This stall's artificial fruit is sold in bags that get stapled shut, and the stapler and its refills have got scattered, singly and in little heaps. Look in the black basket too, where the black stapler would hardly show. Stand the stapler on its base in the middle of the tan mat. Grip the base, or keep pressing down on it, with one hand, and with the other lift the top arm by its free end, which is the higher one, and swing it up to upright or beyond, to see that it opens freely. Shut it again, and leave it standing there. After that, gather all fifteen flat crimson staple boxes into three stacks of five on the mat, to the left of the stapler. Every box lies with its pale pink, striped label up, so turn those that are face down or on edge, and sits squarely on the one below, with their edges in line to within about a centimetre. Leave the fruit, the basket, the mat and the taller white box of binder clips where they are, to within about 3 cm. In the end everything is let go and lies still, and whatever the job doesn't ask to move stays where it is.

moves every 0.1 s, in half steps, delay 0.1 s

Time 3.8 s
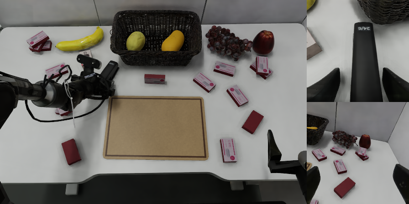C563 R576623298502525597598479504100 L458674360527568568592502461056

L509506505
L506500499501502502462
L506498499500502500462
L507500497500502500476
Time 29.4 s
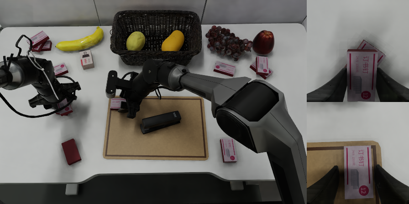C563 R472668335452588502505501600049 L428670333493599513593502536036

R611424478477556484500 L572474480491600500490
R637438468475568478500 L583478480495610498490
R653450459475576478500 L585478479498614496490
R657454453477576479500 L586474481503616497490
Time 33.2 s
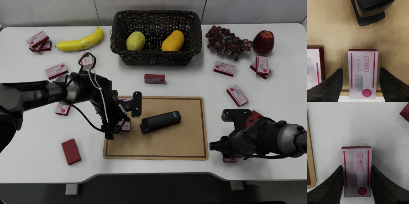C563 R554673301499599512600502500036 L473673319517599500498500400048

R497506499497498499490 L501506502
R497506499497498499490 L502504504
R497506499 L498482505
R497506499 L494462505500496500500
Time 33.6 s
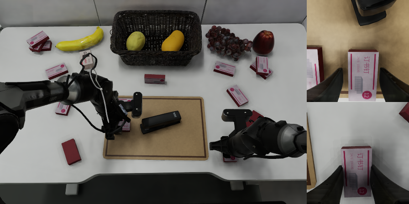C563 R554673301499599512600502500036 L473674319516599500498500400048

R496486500 L457454526501468502500
R496468500497496499490 L420450547500438504500
R457460513487472499490 L384460564501410506505
R418460526474452501490 L365470566501396506505
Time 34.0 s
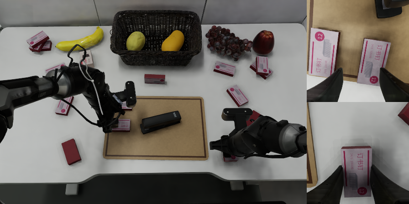C563 R553670302499599510600501503036 L464668325515599504526500403050

R378458507474426505490 L357470554500388504500
R360458478476412511490 L358466545501384502500
R357452451482404513490 L365462531502388499500
R357448442487400515490 L367462521504392498500
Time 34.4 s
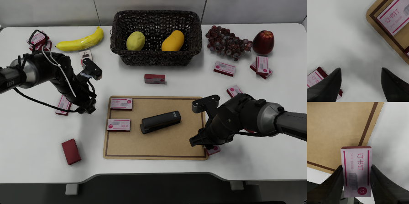C563 R531664302493600497589508545036 L442664333509599512579500439052

R351450453495400513490 L392470509504414498500
R346458467501400513490 L413476502503434501500
R341476489509404509490 L449486495501464502500
R339490503514410507490 L474492492499484503500
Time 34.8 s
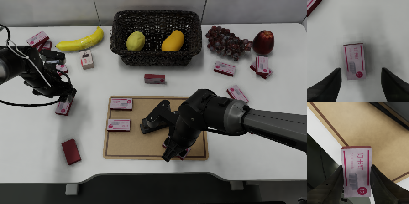C563 R506658298489599493551512585036 L428661335503598517597500477052

R346510515517420503490 L487494491
R359522522518428501490 L491494491
R394528522515446500490 L491494491
R420524517513460499490 L491494491
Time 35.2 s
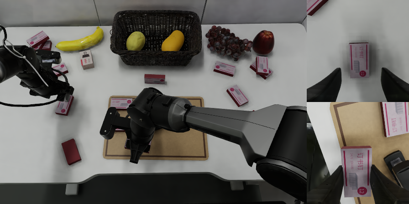C563 R482662301489599498514504599036 L427660335503599517598501479052

R457512506506476499490 L492496493
R478500499504486498490 L496498495
R491494495502492499490
R493492494
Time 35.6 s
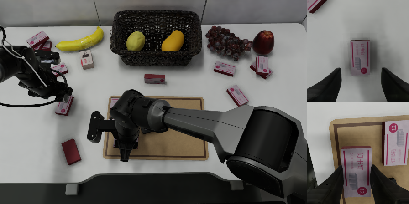C563 R477664302489599500505501600036 L427660334502599516598501479052

R492492493
R492492493
R495494494
R498496496
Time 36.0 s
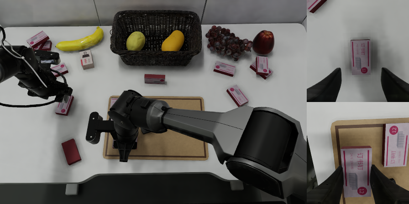C563 R476664302489599500503500600036 L427660334502599516598501479052

hold
hold
hold
R475514498500502504490
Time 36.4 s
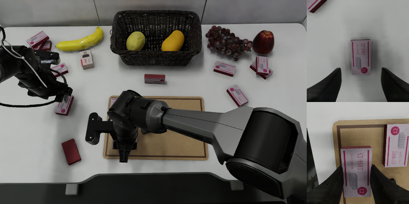C563 R477664302490599500503500600036 L426660334502599516598501479052

R451532498499502507490
R455546498499502507490 L502522504
R467554500 L502544505
R481536502500504504490 L504572509500498500500
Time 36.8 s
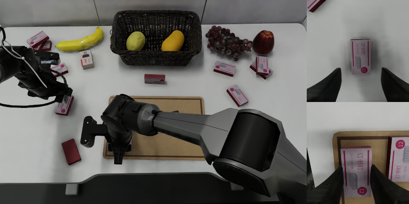C563 R472670301489599499501501600036 L426661334502599516598501479052

R487518501 L504592514500496500500
R490504502500504504514 L504580514
R490502502500504504514 L504564514
R494484505500504504509 L505536511502500499472
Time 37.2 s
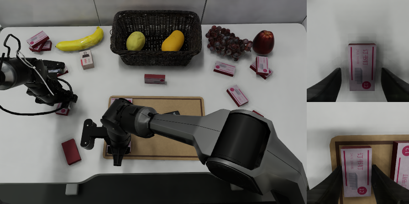C563 R471672301489599500501501600048 L426673335502599515598501481052

R496470506500506504500 L505520506502500499472
R517444536501516506500 L504512505502502499484
R539420566501526508500 L503510503502502499489
R570416600502540510500 L508488503500504500489
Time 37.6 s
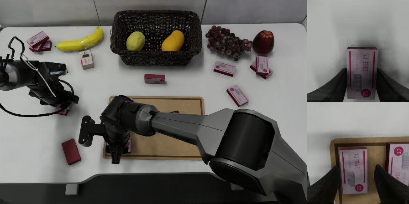C563 R472665305486599501505499600049 L426675335502599516598501481036

R592422621502550510500 L510466502500508500489
R615440622499558507500 L542460505497542499490
R631456610495560504500 L571458512497576499490
R646472594492564501500 L605462514499602498490
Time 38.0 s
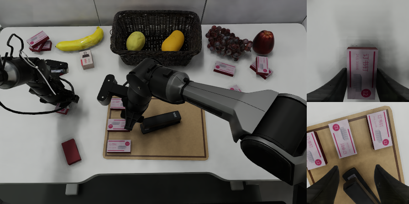C563 R487653326481598509534498594049 L430671336504599514593501464036

R652480583489568500500 L624464512502614499490
R660490566485572500500 L632462501502616499490
R663494554482574499500 L635460493502618499490
R667502545484576499500 L624468488502612499490
